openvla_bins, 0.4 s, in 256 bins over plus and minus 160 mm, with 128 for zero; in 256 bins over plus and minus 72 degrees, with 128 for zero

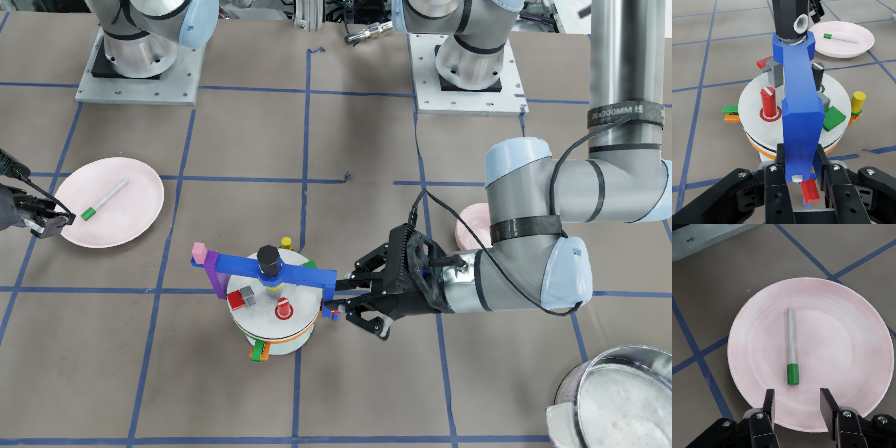R -474 -20 828, 25 3 97, 84 50 -23, 42. L 0 102 693, -82 17 54, 16 -84 51, 26. Camera 801, 5 -50 -86

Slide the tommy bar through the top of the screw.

128 128 128 128 128 128 122 128 128 128 128 128 128 1
